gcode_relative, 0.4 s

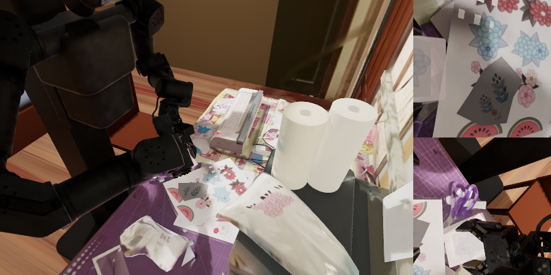R 243 -50 149, -44 37 -82, 64 77 0, 89. L 213 90 37, 39 -21 -90, -48 -88 0, 76. Camera 597 -502 754, -33 69 -65, 90 43 -1

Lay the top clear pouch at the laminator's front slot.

T1 G91 G1 X0.0 Y0.0 Z0.0 A0.0 B0.0 C0.0 S89.3
T2 G91 G1 X-20.1 Y71.4 Z21.2 A-0.1 B-0.2 C7.1 S65.1
